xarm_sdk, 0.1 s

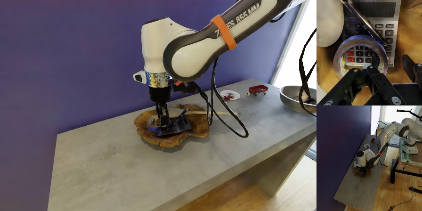R 534 518 68, -3 -3 -100, -94 35 2, 46. Camera 146 739 442, 74 -39 -54, -49 -87 -4
arm.set_servo_cartesian([533.9, 517.7, 67.8, 179.1, -2.0, -110.5])
arm.set_gripper_position(439)

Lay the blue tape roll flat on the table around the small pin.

arm.set_servo_cartesian([541.3, 524.3, 50.8, 179.8, -0.3, -110.4])
